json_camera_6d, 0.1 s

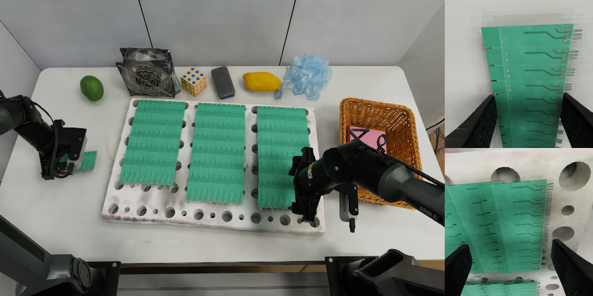R 172 102 678, -17 36 92, -11 92 -38, 80. L -417 36 773, 1 49 87, 10 87 -49, 60. Camera 730, 0 -45 -89
{"right": {"position": [0.172, 0.102, 0.678], "rotation": [0.979, 0.166, 0.116, -0.111, 0.917, -0.382], "gripper": 0.080}, "left": {"position": [-0.417, 0.036, 0.773], "rotation": [0.995, -0.095, 0.042, 0.104, 0.866, -0.490], "gripper": 0.060}}

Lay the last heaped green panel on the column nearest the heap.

{"right": {"position": [0.219, 0.077, 0.645], "rotation": [0.939, 0.342, 0.036, -0.305, 0.876, -0.374], "gripper": 0.080}, "left": {"position": [-0.373, 0.033, 0.722], "rotation": [0.997, -0.080, 0.013, 0.077, 0.876, -0.476], "gripper": 0.055}}
